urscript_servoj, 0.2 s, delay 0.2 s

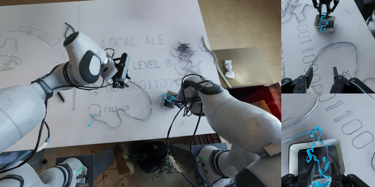R joints 92 17 -66 -156 108 151 -131, 381 -256 48, 25 39 -88, 84 -54 0, 36. L joints -51 6 20 -122 -39 129 99, 449 40 240, -13 -46 -88, -96 28 0, 44. Camera 169 -7 930, 29 -2 -96, -8 -100 0
servoj([1.6067, 0.3038, -1.1479, -2.7175, 1.8845, 2.6269, -2.2861]) # right
rq_move(153) # right
servoj([-0.8828, 0.1110, 0.3445, -2.1364, -0.6805, 2.2484, 1.7338]) # left
rq_move(129) # left

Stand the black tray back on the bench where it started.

servoj([1.6538, -0.1124, -1.1237, -2.8419, 1.2516, 3.1027, -1.7707]) # right
